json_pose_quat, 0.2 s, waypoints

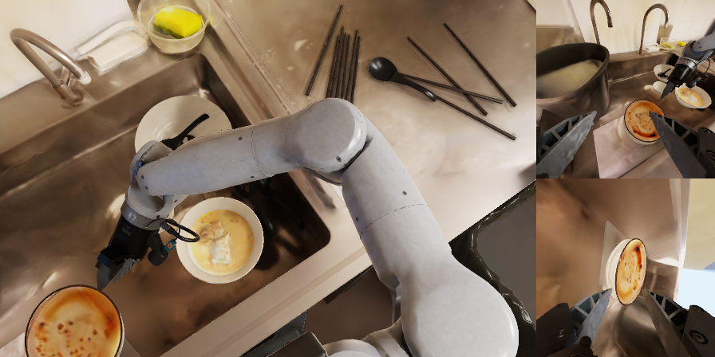R 345 175 144, -32 76 -57, -24 51 82, 43. L 249 405 327, 75 -29 -60, -37 -93 -1, 78. Camera 87 -9 1111, 28 -16 -95, -51 -86 0
{"right": {"position": [0.345, 0.175, 0.144], "rotation": [0.087, 0.186, -0.865, -0.458], "gripper": 0.043}, "left": {"position": [0.249, 0.405, 0.327], "rotation": [0.081, 0.879, -0.167, 0.439], "gripper": 0.078}}

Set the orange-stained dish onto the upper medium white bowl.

{"right": {"position": [0.351, 0.164, 0.189], "rotation": [0.084, 0.187, -0.866, -0.456], "gripper": 0.071}}
